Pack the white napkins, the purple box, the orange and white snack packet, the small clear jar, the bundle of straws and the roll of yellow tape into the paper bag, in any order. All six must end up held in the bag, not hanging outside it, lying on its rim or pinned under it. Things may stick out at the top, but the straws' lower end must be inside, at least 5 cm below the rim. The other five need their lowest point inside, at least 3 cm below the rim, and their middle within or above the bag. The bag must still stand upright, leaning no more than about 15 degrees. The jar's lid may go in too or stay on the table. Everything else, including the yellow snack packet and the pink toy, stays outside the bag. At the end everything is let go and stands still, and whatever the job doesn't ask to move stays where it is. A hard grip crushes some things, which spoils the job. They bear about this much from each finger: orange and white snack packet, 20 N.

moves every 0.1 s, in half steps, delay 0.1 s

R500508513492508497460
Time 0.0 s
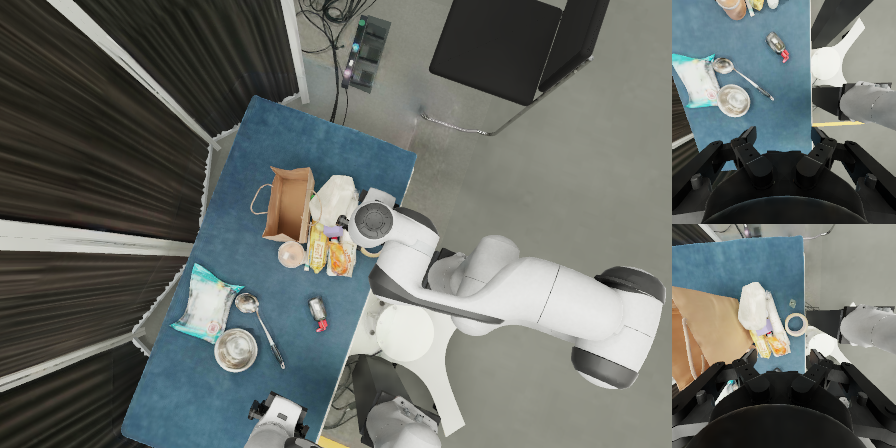C585 R515782270500600499591500459085e623697223 L463782157501600499590499457085e570696109

R500514525485516495460
R498530552468530487460
R495542572456542481462
R493552586447550476472
R487558595442552472482
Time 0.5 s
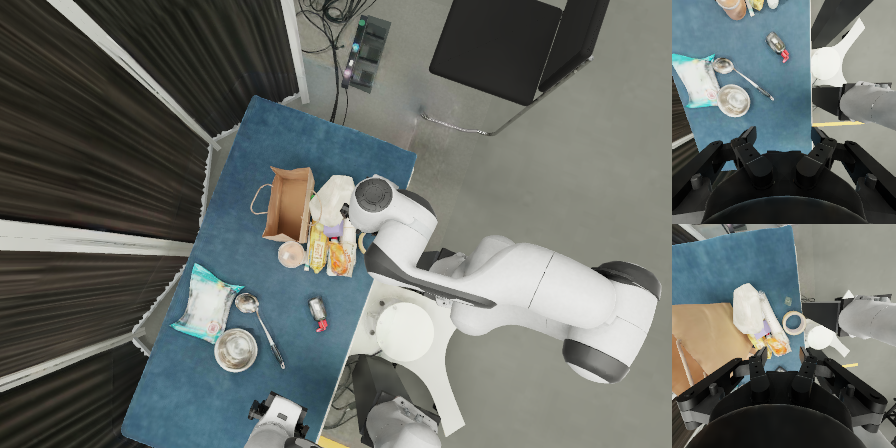C585 R516784276501599487585492448048e617694227 L463782157501600499590499457085e570696109

R483558596440552472491
R481558595440552472500
R479556596439550474500
R479556596441550474500
R478556598441548476500
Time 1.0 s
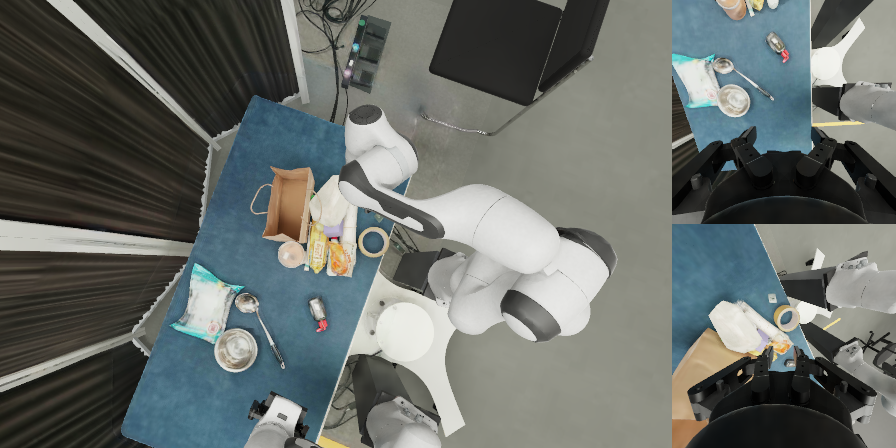C585 R516794291503588452560460431034e591689244 L463782157501600499590499457085e570696109

R479556601441548476500
R479558601441548476500
R481558603441548476500
R479564601441548476500
R477566600441550476500
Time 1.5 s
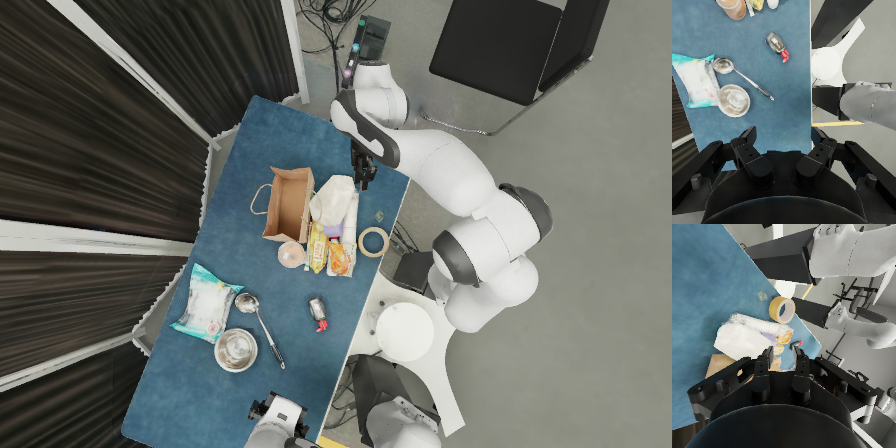C585 R515802307493566426531430435034e566697265 L463782157501600499590499457085e570696109

R475576595441550476500
R474586590441548476500
R471602575444544479500
R468614559447540480500
R466614539454532485500
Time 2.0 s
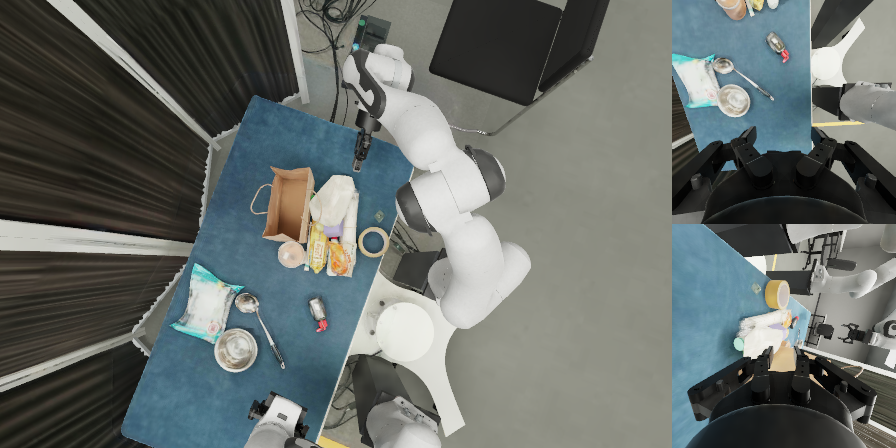C585 R512816322473541413502410457034e554717288 L463782157501600499590499457085e570696109

R466606527460528487500
R471576518471518492500
R476550515478514495500
R483522513486508497500
R487504513490504499500
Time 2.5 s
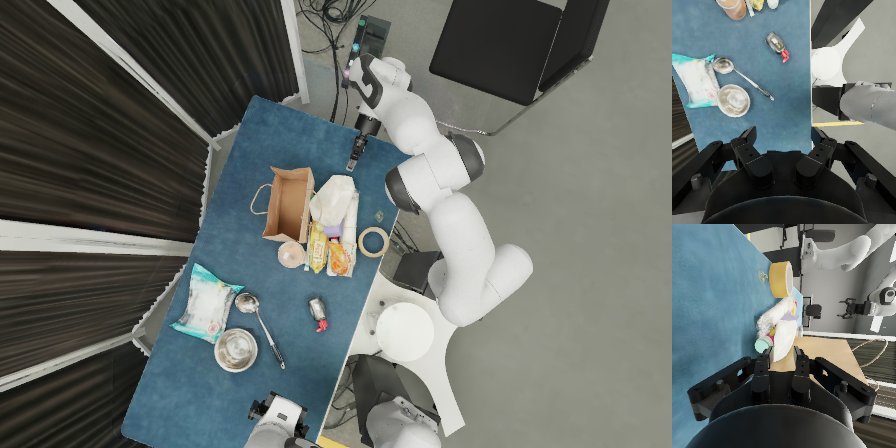C585 R508834325462528412491404474034e551734300 L463782157501600499590499457085e570696109

R491494509492502499500
R491492508492502499500
R492496506494502500500
R494498504494504500500
R494500504494502500500
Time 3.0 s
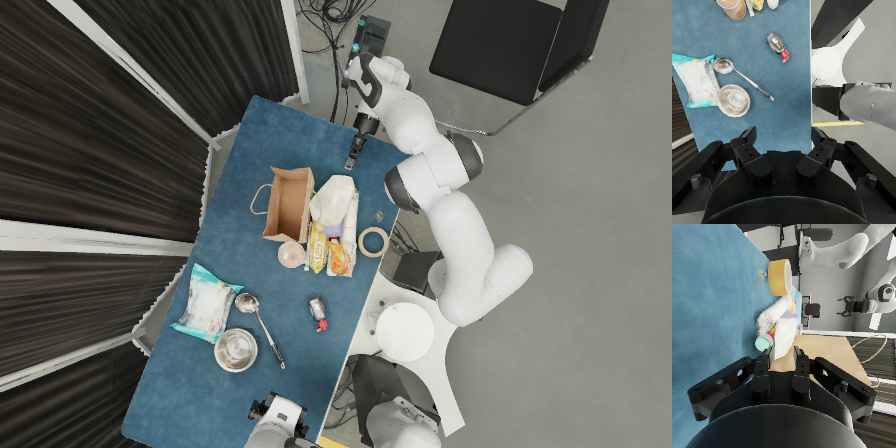C585 R507834326461527412490404475034e551736301 L463782157501600499590499457085e570696109

R497502503
hold
hold
hold
hold
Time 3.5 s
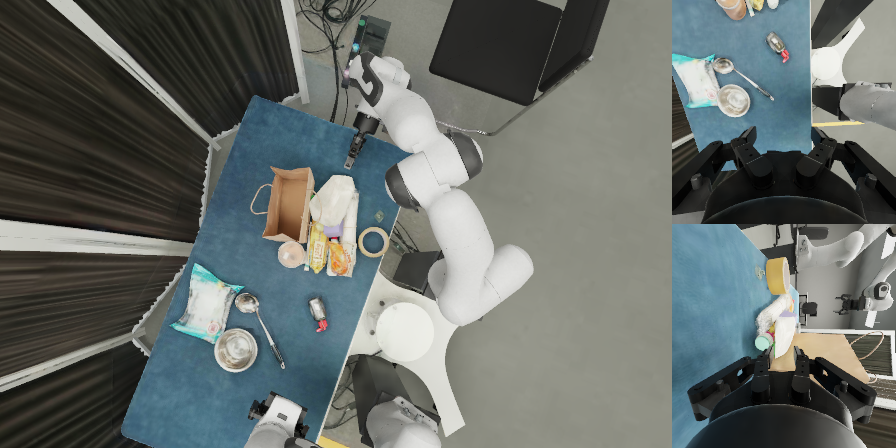C585 R507834326461524411490403478034e552738302 L463782157501600499590499457085e570696109

hold
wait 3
R496510492
R492522487
R487528477
R482534467
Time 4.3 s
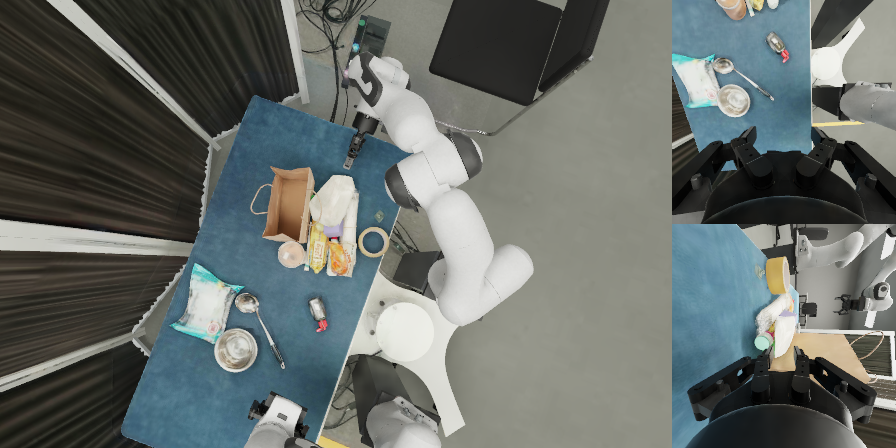C585 R506835326461523411490403479034e551738302 L463782157501600499590499457085e570696109

R479530461
R480524458
R484518459
R487512462
R493508470506502502500
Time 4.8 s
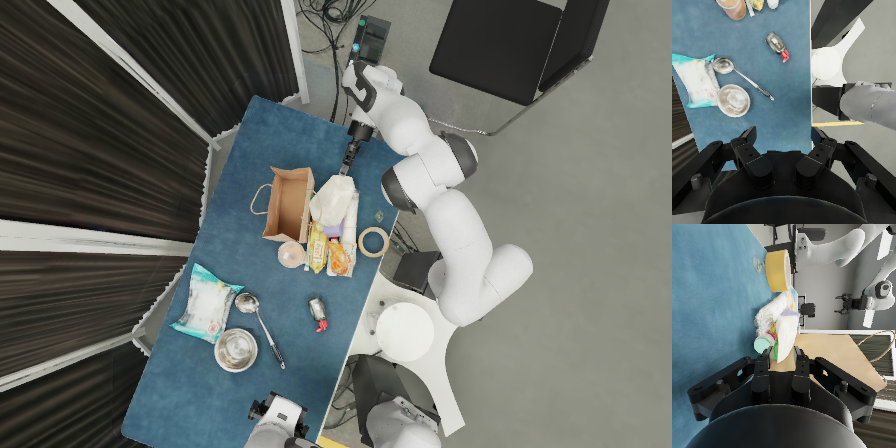C585 R503838321462522410490402481034e549739301 L463782157501600499590499457085e570696109

R497502478506502502500
R503490486501500504466
R508480490493496508466
R509474491491496509470
R511474493488494511479
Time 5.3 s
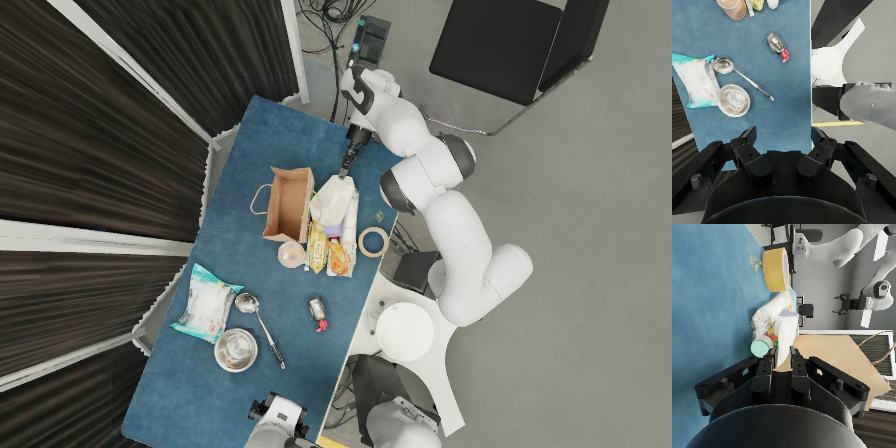C585 R502838318462519409490402483016e549739301 L463782157501600499590499457085e570696109

R511482499493496508489
R510492501498496506500
R508500501
R507504498
R507504498
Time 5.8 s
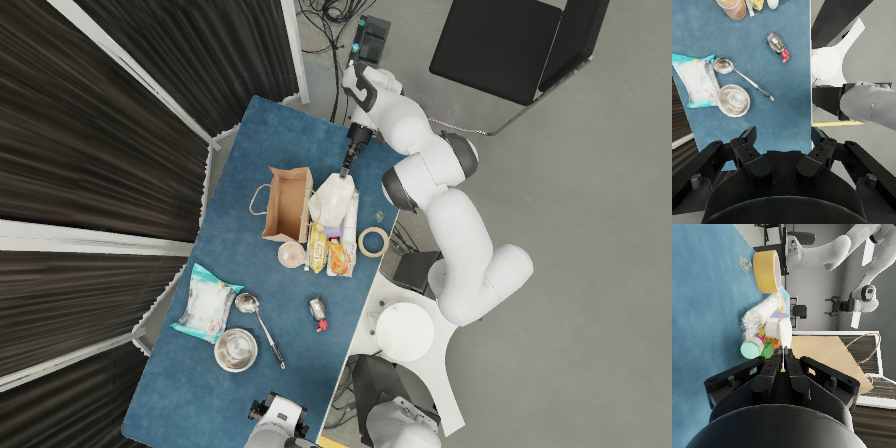C585 R502834318462514408494401487002e550739301 L463782157501600499590499457085e570696109

R507504498
R509504499
R509506499
R509506499
R507504498
R504502499
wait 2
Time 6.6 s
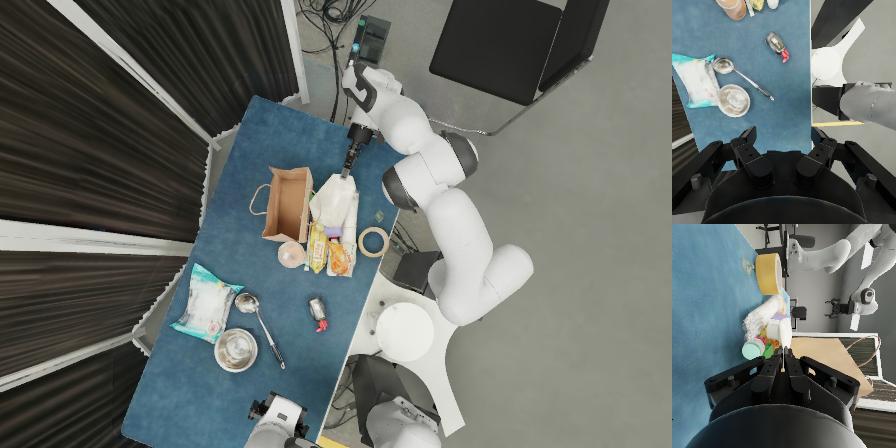C585 R503835318463514408495401487002e550740302 L463782157501600499590499457085e570696109

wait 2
R507480498
R516460497
R527420496505494504499
R535382495511490506499
R525364494525476513499
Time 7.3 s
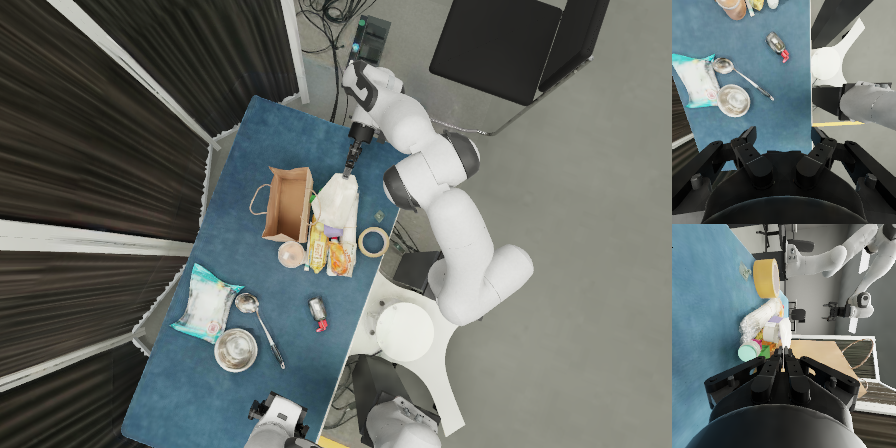C585 R505831318466513407497401487002e551737301 L463782157501600499590499457085e570696109

R514360490538466519499
R498372487547458524499
R487388481550452527499
R479404480552448528499
R478416484553446530499
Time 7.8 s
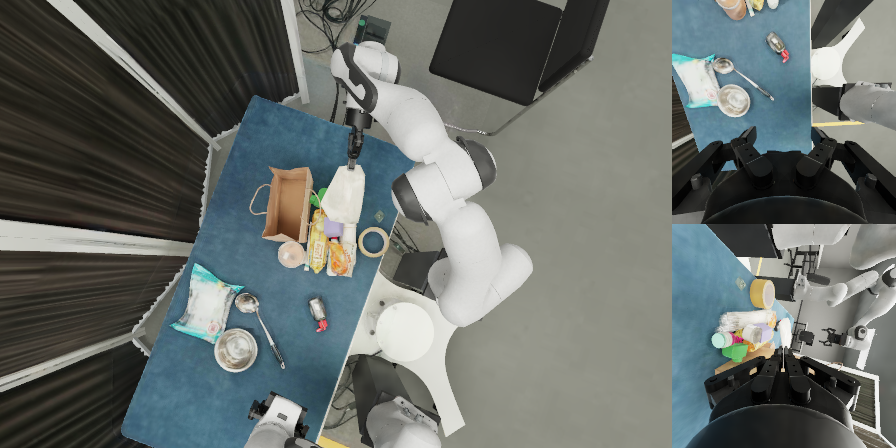C585 R508807319486531406515407467002e553722292 L463782157501600499590499457085e570696109

R476420490553446530499
R477418492553448530499
R475416494553448530499
R473412493553448532499
R469408492553448532499
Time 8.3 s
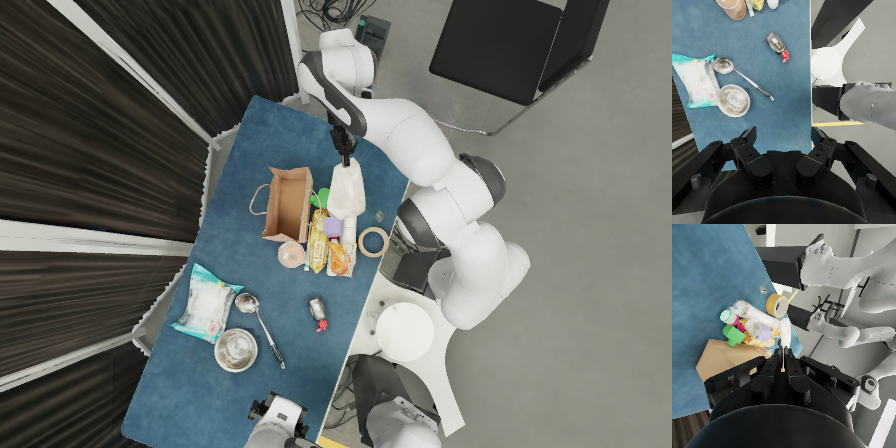C585 R504792319510559420546426451002e554709279 L463782157501600499590499457085e570696109

R466404489553446532499
R461400485551446532499
R458396482550446533499
R449392477550446533499
R443386475550446533499
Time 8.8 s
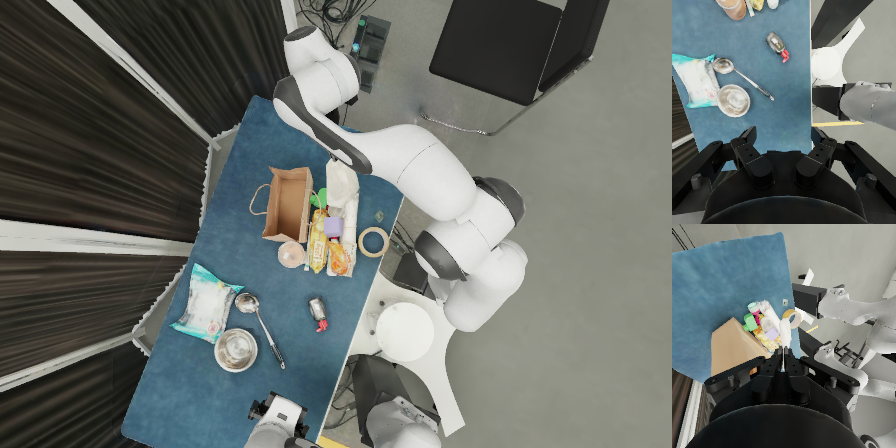C585 R496773319520584449575453453002e560699265 L463782157501600499590499457085e570696109

R438382471548446533499
R432378469548446533499
R423382458548446533499
R415384444547448530499
R413418412536458525499
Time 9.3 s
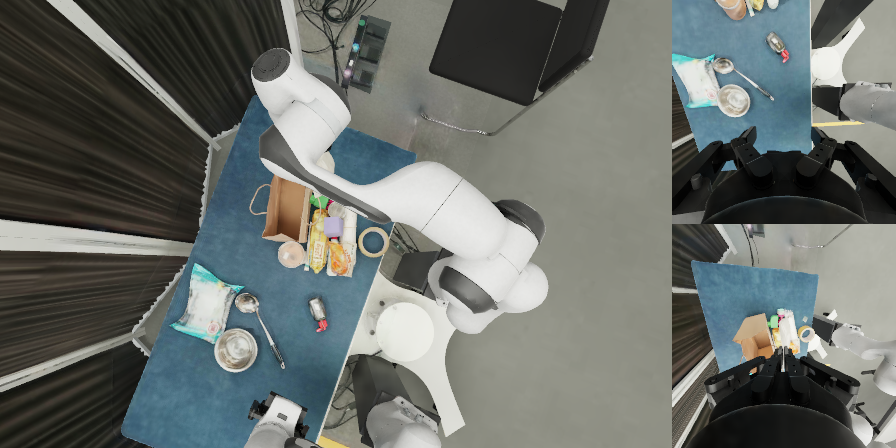C585 R483750315514598484595482473002e567693253 L463782157501600499590499457085e570696109

R411448386525470519499
R425484384513484511499
R439508391506494506499
R459518421
R472518444503504503499
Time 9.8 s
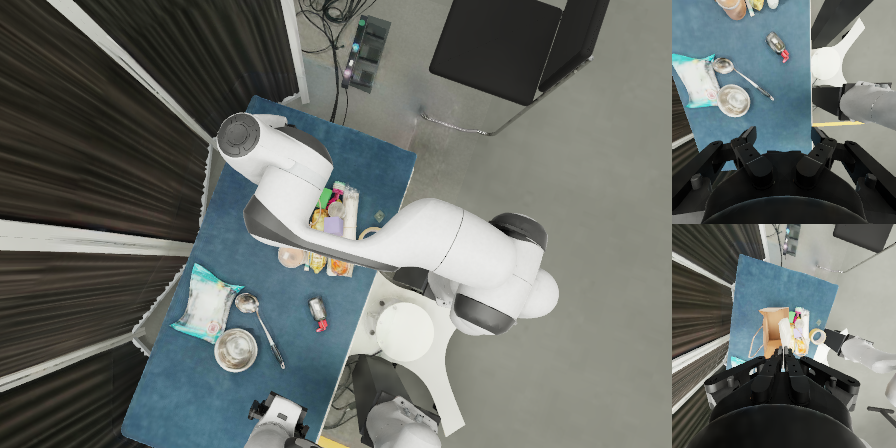C585 R468740296508600499599492489002e570691246 L463782157501600499590499457085e570696109

R485514468503506503499
R493512483501506503499
R496510488501506504499
R497510491501506504499
R497510491501506504499
R497510489501506504499
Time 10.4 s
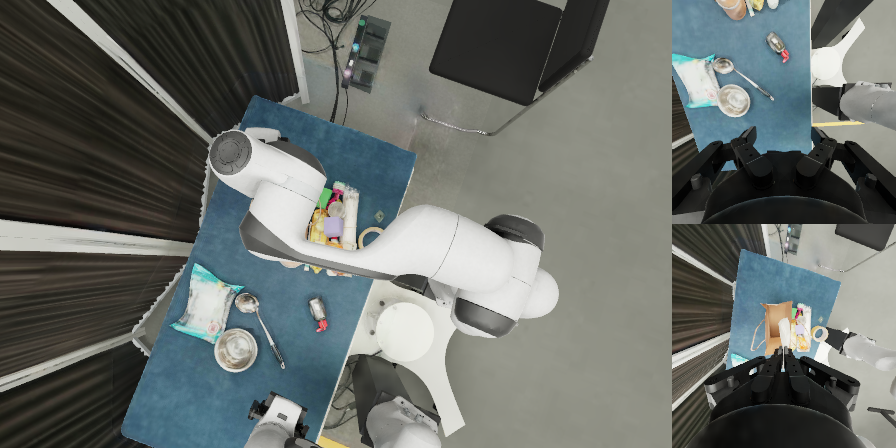C585 R465741292508600499599492490002e569691246 L463782157501600499590499457085e570696109

R499510489
R502506488
R505500491
R506496494
R505494497
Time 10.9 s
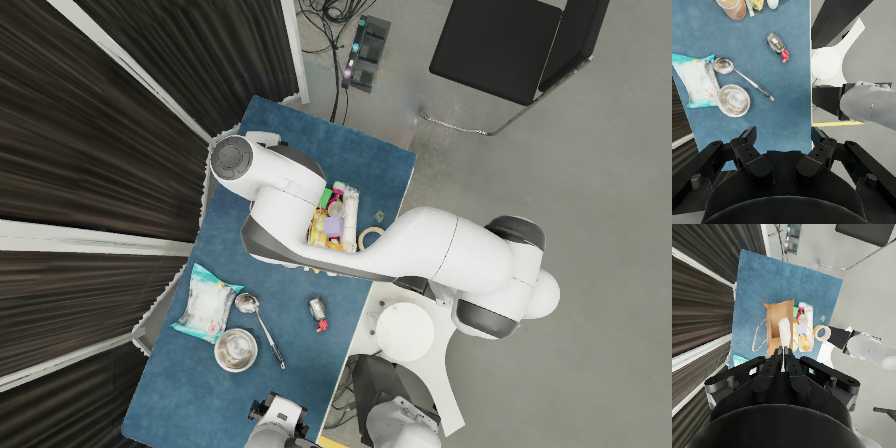C585 R465742290506600500599494487002e570691245 L463782157501600499590499457085e570696109

R503496499
hold
R496502499
R494504498
R494502498
R496502499
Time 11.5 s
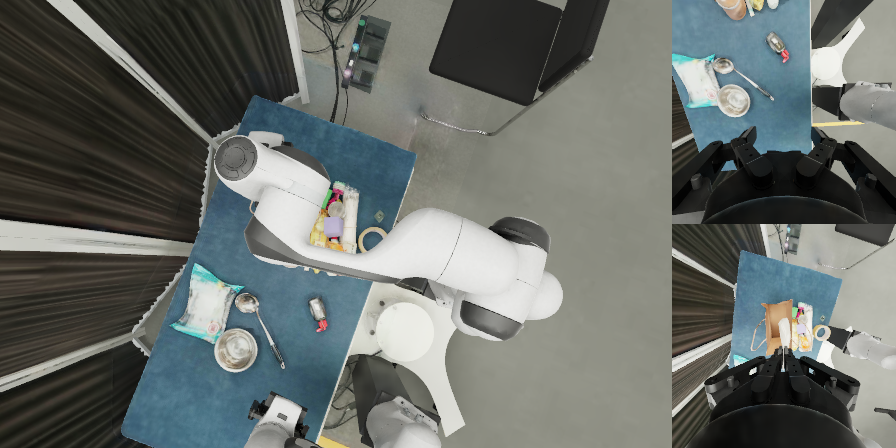C585 R466742290506600500599494487002e571690244 L463782157501600499590499457085e570696109

R496500501
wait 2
R497500503
R495520503504498501499
R495540503508498503499
R496584501509498503499
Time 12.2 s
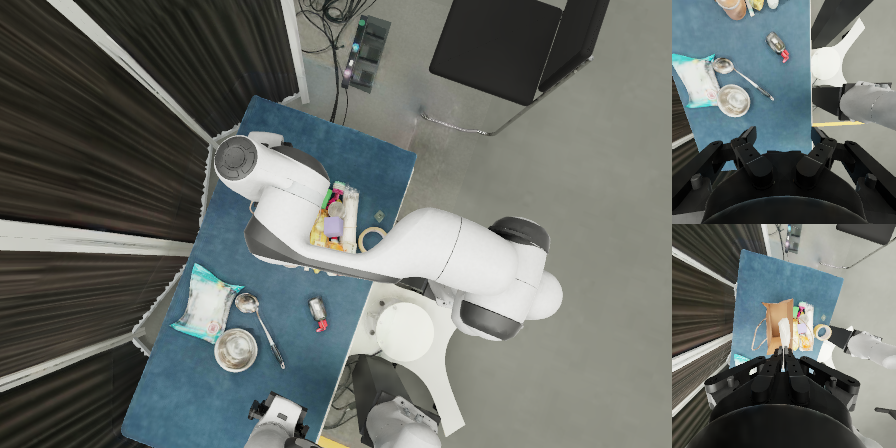C585 R465743290505600500599495487002e571690245 L463782157501600499590499457085e570696109

R503620499510498501499
R512648496509498497499
R521660494508498494499
R523656493507500492499
R521650494507500492499
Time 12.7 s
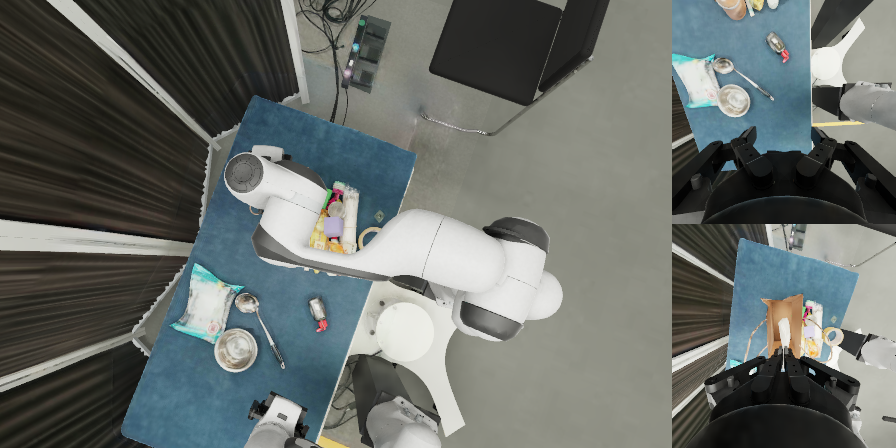C585 R463766290504600501599496488002e571690245 L463782157501600499590499457085e570696109

R516638497507500492499
R511632497507500492499
R509620499507498492499
R507610498507498492499
R506582500506498494499
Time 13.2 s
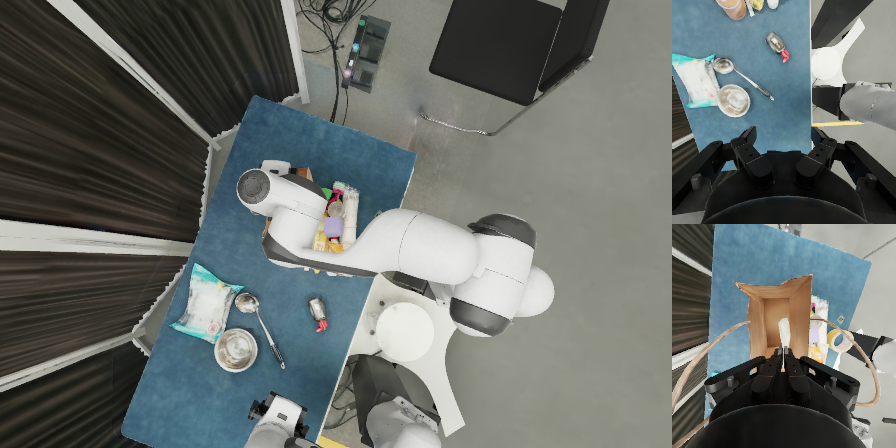C585 R465792288508600501599492487002e566692246 L463782157501600499590499457085e570696109

R504558501508498494499
R501532503508498496499
R501514503507498498499
R501506503507498498499
R501504503507498498499
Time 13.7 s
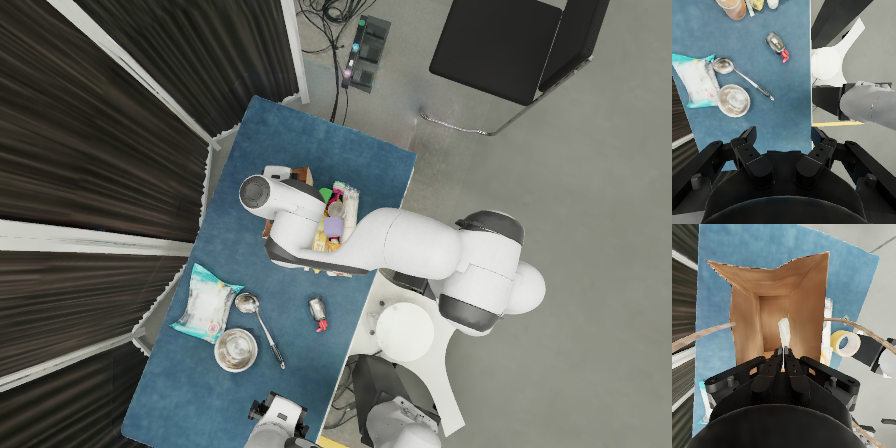C585 R465802288511599501599490487002e562693248 L463782157501600499590499457085e570696109

R501504503507498498514
R501506503507498498509
R501506503507498498507
R501506503507498498500
R501506503507498498500
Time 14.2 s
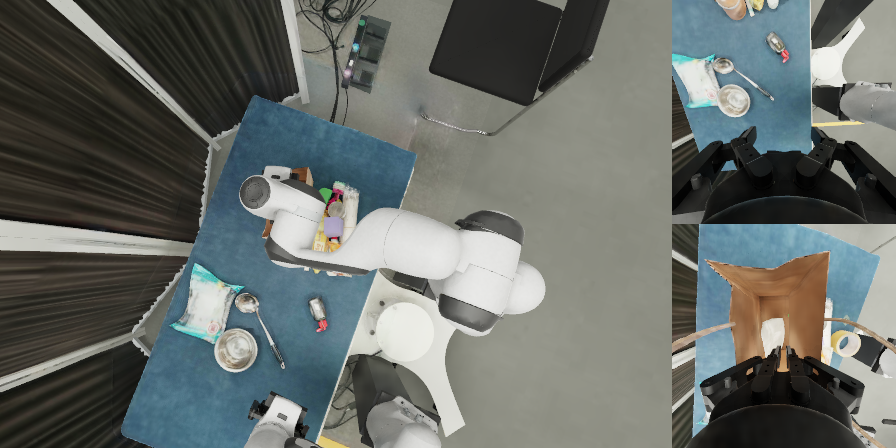C585 R465802288511599501599490487011e562693248 L463782157501600499590499457085e570696109

R501504503507498498500
R502504501
hold
hold
hold
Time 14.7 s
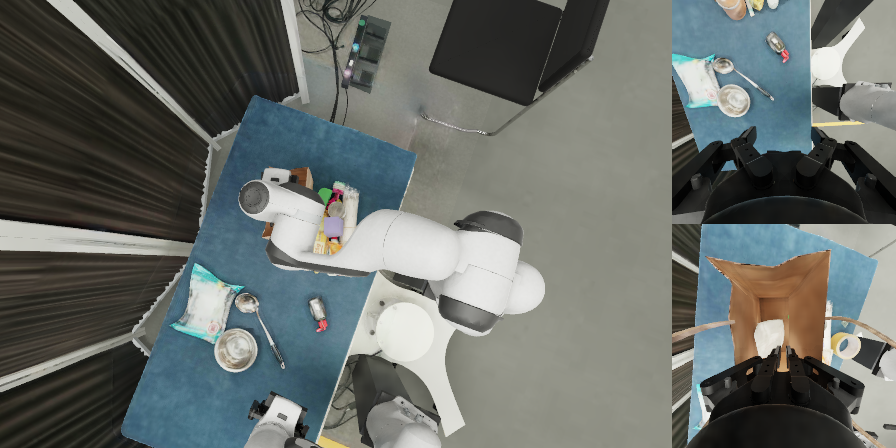C585 R465803288511599504599489488011e562693247 L463782157501600499590499457085e570696109

R501498504
R501498504
R501498504
hold
hold
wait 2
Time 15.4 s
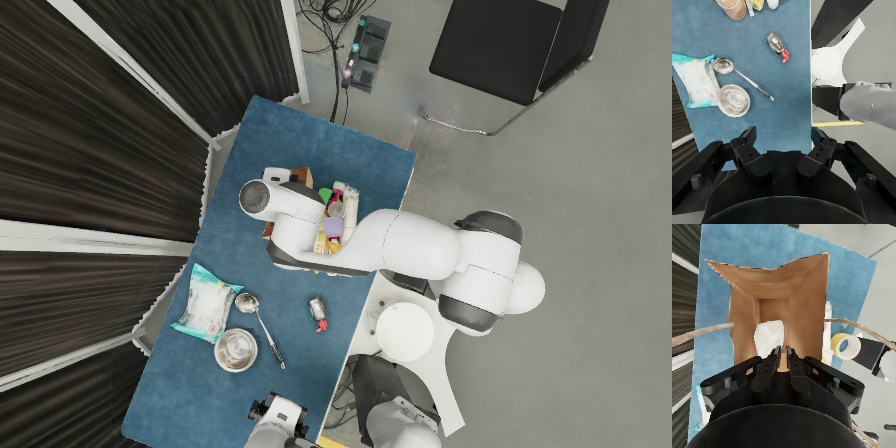C585 R466803289511599504599489487011e562693247 L463782157501600499590499457085e570696109

hold
R498478499
R498456499
R504418499
R512384496496500499500
R558382483489498503540
R599394470481496506540
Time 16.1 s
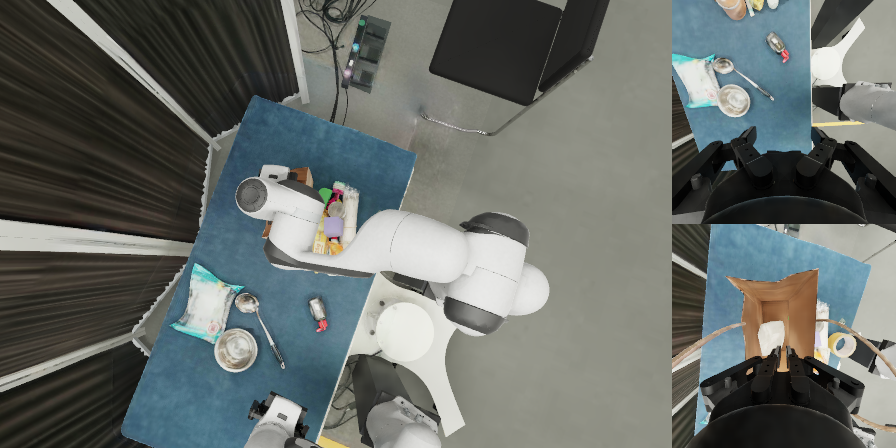C585 R465794289511599505599490487012e566692246 L463782157501600499590499457085e570696109

R644424455472492510540
R674450446467492510540
R676504440462490513540
R666550439461490515534
R614606447463490515525
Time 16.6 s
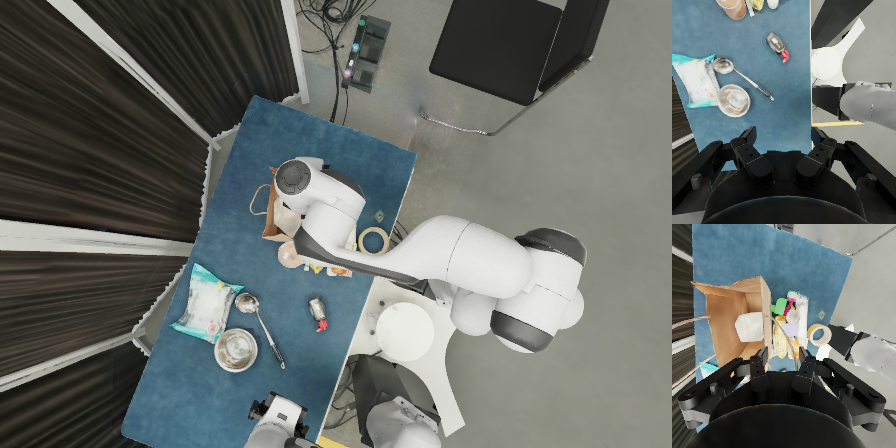C585 R487782285507599491599492490055e585688240 L463782157501600499590499457085e570696109

R563646462470492515515
R518668472475494513506
R494676481480494510500
R481656487483496507500
R477638492484496505500
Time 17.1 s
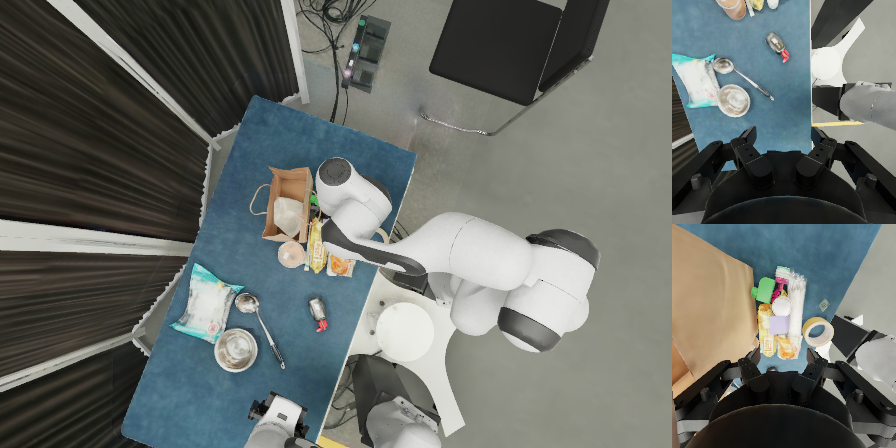C585 R498807280501597478600498494075e587688240 L463782157501600499590499457085e570696109

R478600495486496504500
R480570496490496505500
R482536496492496506500
R482514496494498506500
R484502497494498504500
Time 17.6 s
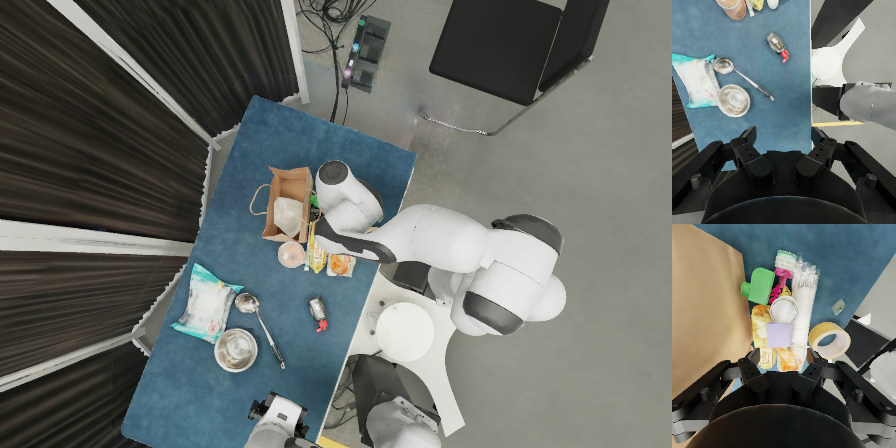C585 R497824280501596473600498495075e575690246 L463782157501600499590499457085e570696109

R484498497496498505500
R486498497494498504500
R487500496494498504500
R491500497
R492502497
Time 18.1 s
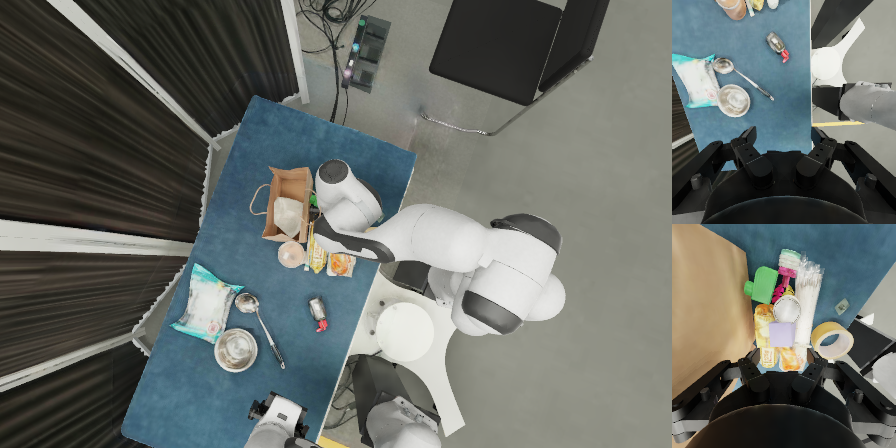C585 R496824279499596472600500496075e574690246 L463782157501600499590499457085e570696109

R497502497
hold
hold
hold
hold
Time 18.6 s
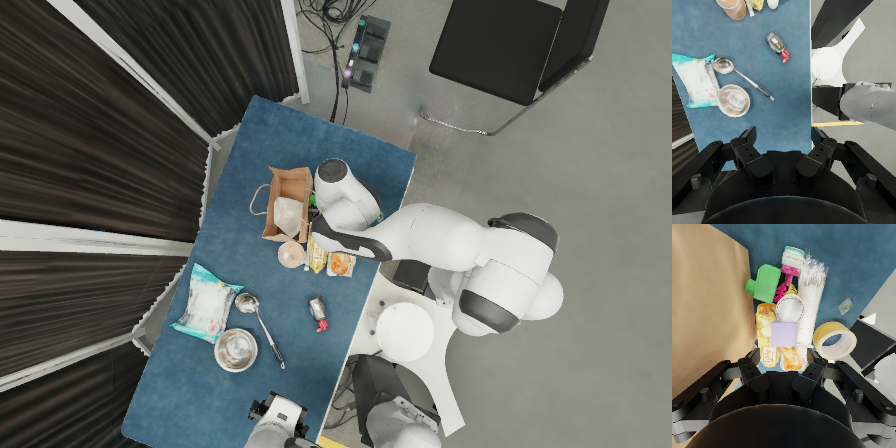C585 R495825279499596471600500496075e573690247 L463782157501600499590499457085e570696109

hold
R501512498501498504500
R499526497500498506500
R497546497501496511500
R498564499503496511500
R503572499504498508500
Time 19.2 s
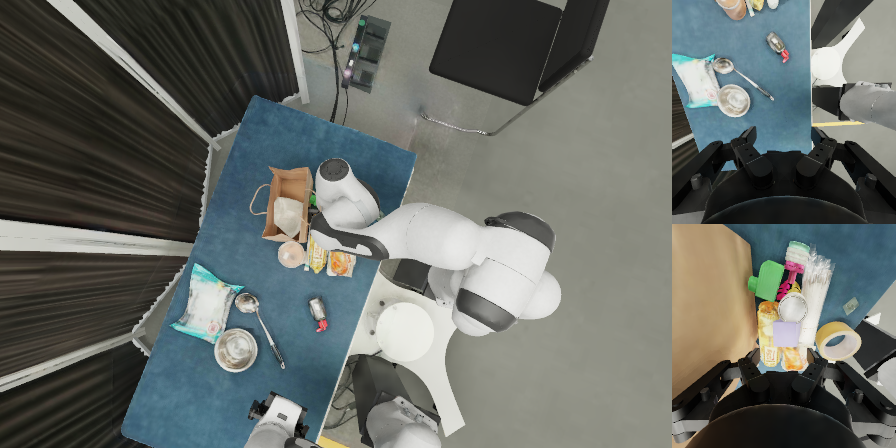C585 R494827279496595469600504498075e571691248 L463782157501600499590499457085e570696109

R505574497504498506500
R504570499505498504500
R503566499506500502500
R503556499
R501546498
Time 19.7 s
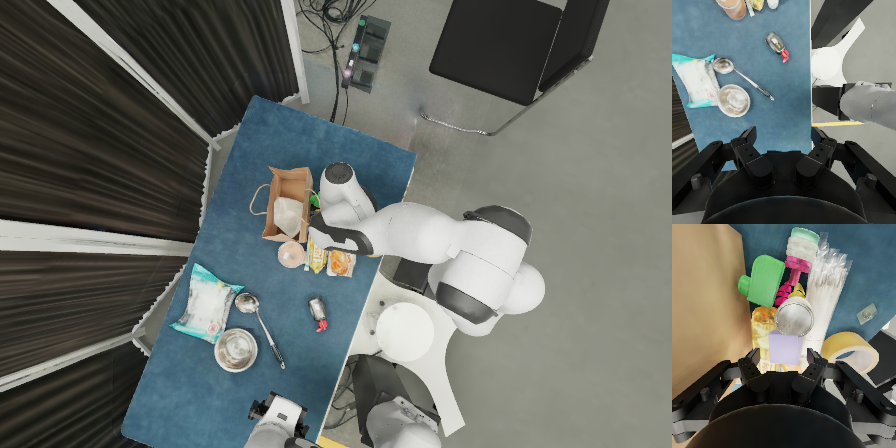C585 R494839279494595469600506498075e563694251 L463782157501600499590499457085e570696109

R498530499
R498518499
R496508501
R494504500
R494500500505500504460
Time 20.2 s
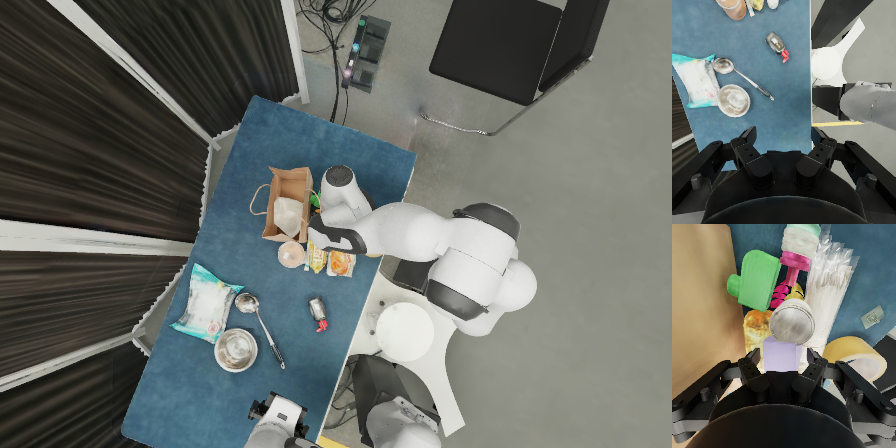C585 R495843278494595469600505498075e559695252 L463782157501600499590499457085e570696109

R494498500505500504460
R498498499504500501460
R503500499502500501460
R505502497502500501460
R505502497502500501460
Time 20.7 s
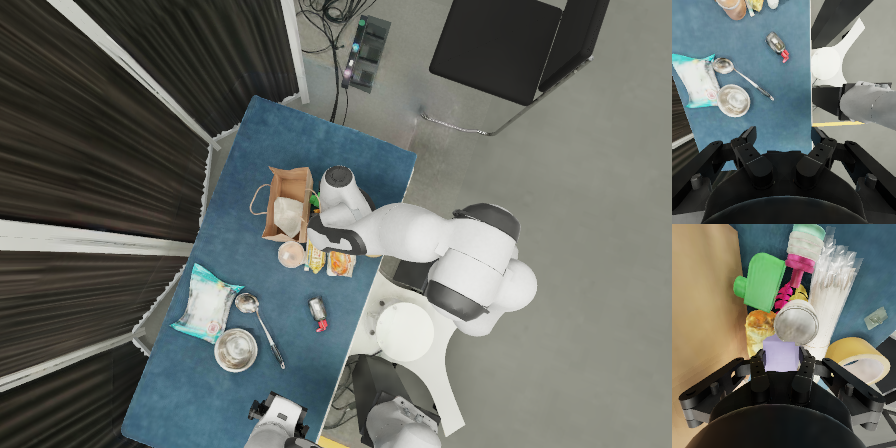C585 R493843279493595470600507498049e559695252 L463782157501600499590499457085e570696109

R505502497502500501460
R505502497502500501460
R505502497
R505500497
R505500497
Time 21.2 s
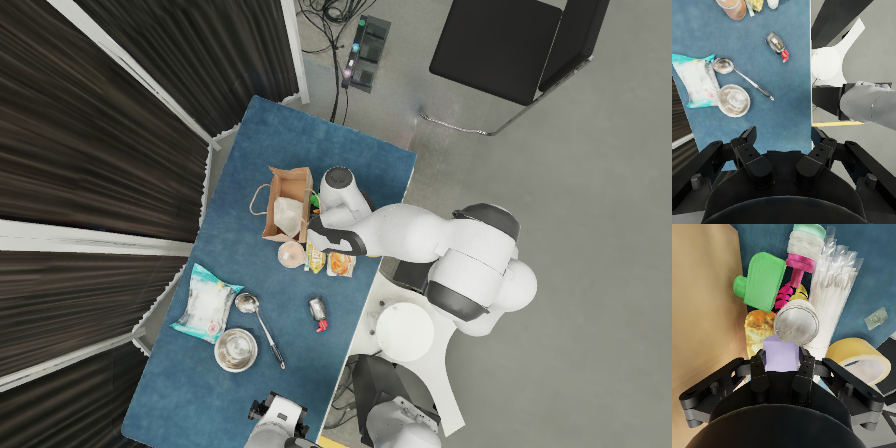C585 R493843279493595471600507499048e559695251 L463782157501600499590499457085e570696109

R504500499
R504498499
R504498499
R504498499
R504498499
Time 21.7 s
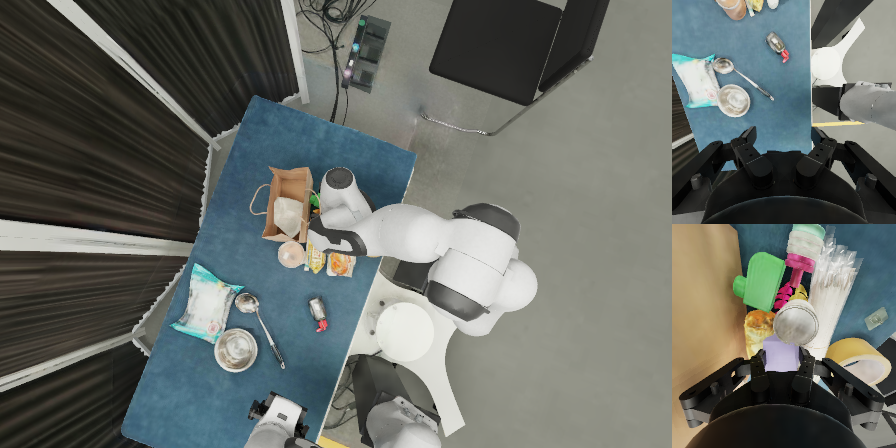C585 R494843279493595471600507498048e559695252 L463782157501600499590499457085e570696109

hold
R504480499
R504460499
R509420499500498500490
R511386499501496498490
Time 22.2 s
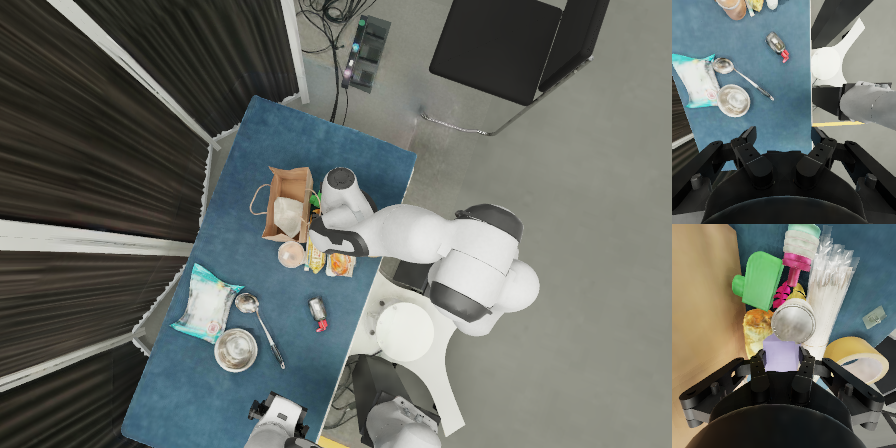C585 R494842278492595471600507499048e562694251 L463782157501600499590499457085e570696109

R514352503503484499490
R516332503506472502490
R518320504511456504490
R517314506513444504490
R516312508517434506490
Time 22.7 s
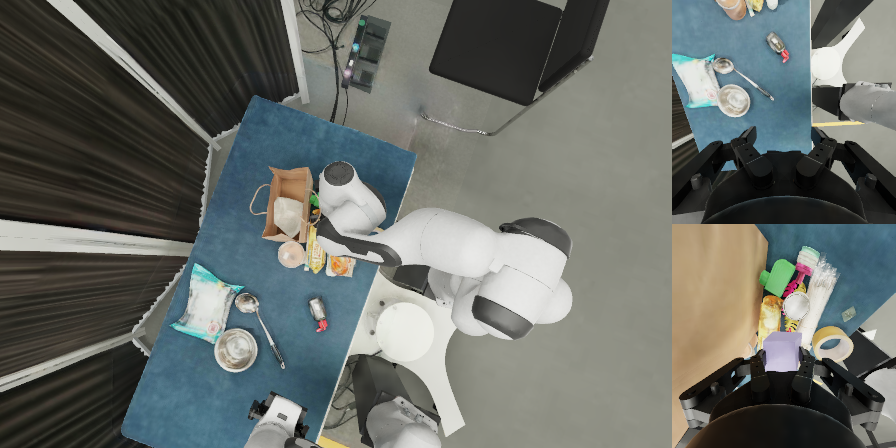C585 R495818277495596472598509516048e580689244 L463782157501600499590499457085e570696109

R513312511517428506490
R504326512517426506490
R494340513517426506490
R470370522517424506490
R451396528518424504490
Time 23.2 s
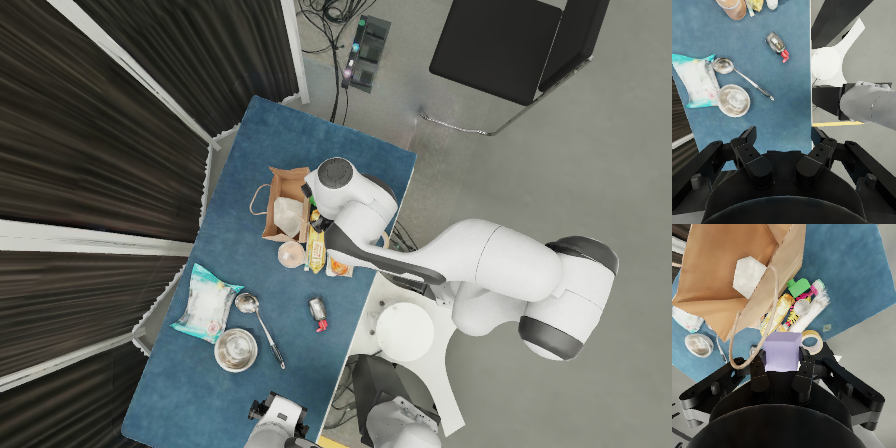C585 R496786278499598481581512558048e597688236 L463782157501600499590499457085e570696109

R424432538518424502490
R406458549519424500490
R384486556520424498490
R371502565520426498490
R371510565517434499490
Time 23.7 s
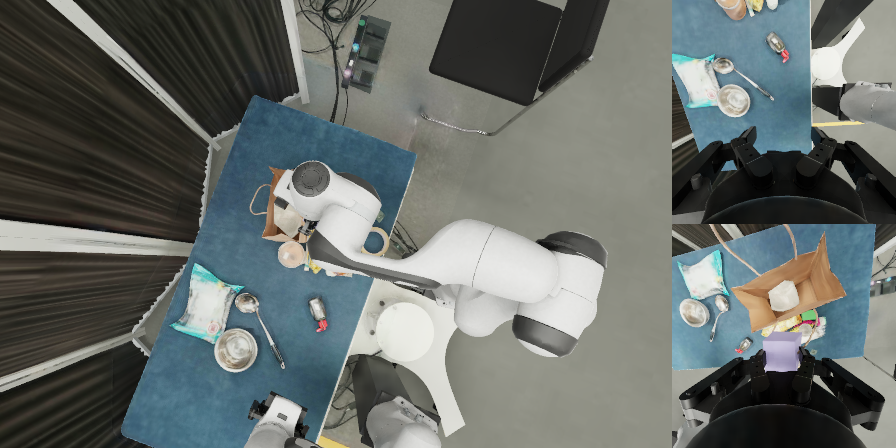C585 R484775281499600491544509590048e592688239 L463782157501600499590499457085e570696109

R380512563517442499490
R406506553515458499490
R430500546513470498490
R455494535511482497490
R472490528509490499490
